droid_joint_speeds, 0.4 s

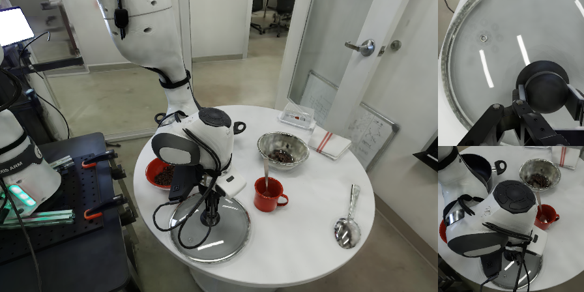R joints -18 38 -6 -133 11 171 -6, 434 -214 49, -2 -1 -100, 45 89 -2, 45. Camera 259 -576 649, 36 68 -64, 90 -44 3

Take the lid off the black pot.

[-0.01, -0.01, 0.01, -0.03, 0.01, 0.03, -0.01, 0.24]
